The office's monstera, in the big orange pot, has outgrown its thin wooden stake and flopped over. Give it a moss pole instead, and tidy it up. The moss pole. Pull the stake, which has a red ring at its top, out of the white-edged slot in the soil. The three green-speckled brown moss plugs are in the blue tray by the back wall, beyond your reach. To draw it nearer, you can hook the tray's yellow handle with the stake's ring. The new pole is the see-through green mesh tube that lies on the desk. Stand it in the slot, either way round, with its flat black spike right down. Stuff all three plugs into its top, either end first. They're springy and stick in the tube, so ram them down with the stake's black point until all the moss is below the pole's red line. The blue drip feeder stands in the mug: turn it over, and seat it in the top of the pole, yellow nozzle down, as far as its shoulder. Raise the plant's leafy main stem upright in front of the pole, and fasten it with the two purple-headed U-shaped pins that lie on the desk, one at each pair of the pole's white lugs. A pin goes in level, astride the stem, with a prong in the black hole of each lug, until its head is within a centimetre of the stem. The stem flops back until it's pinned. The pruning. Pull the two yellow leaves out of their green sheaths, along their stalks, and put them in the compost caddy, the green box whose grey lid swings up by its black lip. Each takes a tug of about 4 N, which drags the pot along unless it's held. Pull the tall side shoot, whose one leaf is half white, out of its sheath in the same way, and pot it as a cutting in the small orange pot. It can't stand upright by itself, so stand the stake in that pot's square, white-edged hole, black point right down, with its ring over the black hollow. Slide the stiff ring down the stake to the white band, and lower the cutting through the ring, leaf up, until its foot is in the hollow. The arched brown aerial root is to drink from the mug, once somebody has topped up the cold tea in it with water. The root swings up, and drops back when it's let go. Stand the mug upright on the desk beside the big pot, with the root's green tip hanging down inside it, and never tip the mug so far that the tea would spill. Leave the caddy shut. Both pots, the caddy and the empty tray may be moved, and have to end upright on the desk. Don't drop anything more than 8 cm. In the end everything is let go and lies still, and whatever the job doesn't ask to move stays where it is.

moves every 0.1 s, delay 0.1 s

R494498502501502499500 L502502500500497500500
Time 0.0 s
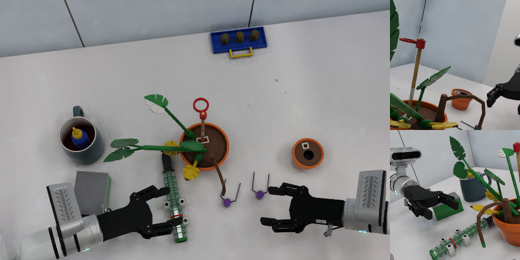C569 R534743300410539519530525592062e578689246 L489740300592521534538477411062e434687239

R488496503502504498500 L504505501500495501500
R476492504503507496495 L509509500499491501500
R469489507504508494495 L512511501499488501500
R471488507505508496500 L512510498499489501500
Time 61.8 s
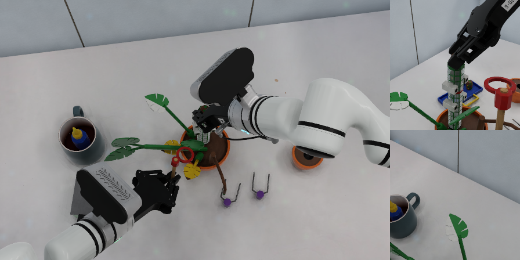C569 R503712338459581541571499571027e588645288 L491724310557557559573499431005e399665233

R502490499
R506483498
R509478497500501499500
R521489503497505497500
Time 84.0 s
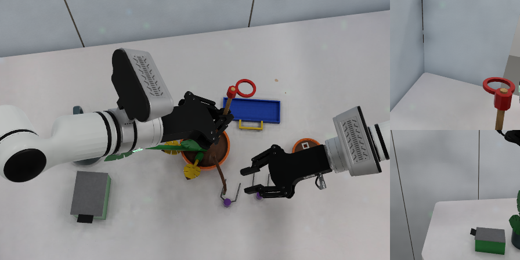C569 R520712303411542484483502598027e602667266 L512688321580552529538493408005e407651261

R500499502e497503500 L502515485499507494495
R500499502e497503500 L504518482504510495495
L503526478502510495495
L506518481503508495495
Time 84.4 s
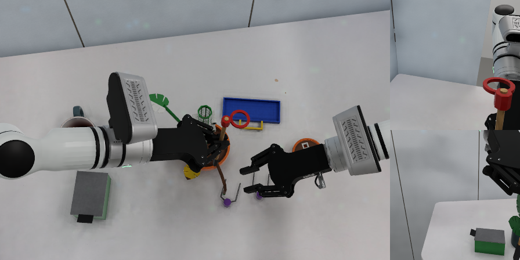C569 R520711304411542484483502598027e602667266 L513697314586547518524493403005e409661256

L508513484503506496495
L508510486503505497495
L506508489502504498495
L504507492502504499495
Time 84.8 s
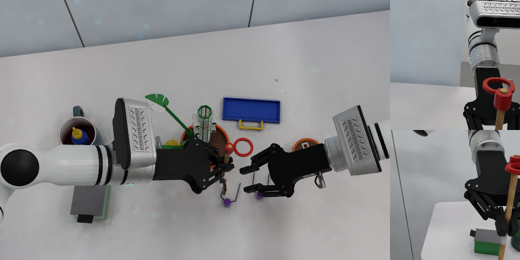C569 R520711304411542484483501598027e602667266 L515702307589544512516496401005e411667253

L503504495502503499495
L504503496502502499495
L503502497
L503502497502501499495
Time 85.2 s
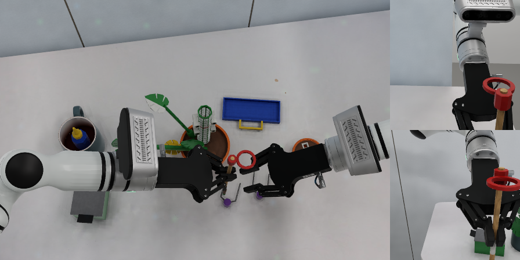C569 R520711304411542484483501598027e601667266 L516704304590543510512498401005e413669252

L502501498
L502501498501501499495
L502501499
L502500500501501499495
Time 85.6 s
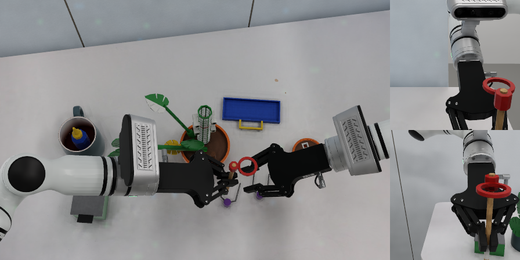C569 R520711304410542484483501598027e601667266 L517705303590542509510499400005e413670251

L502499501
L501498502
L501497503
L501497503
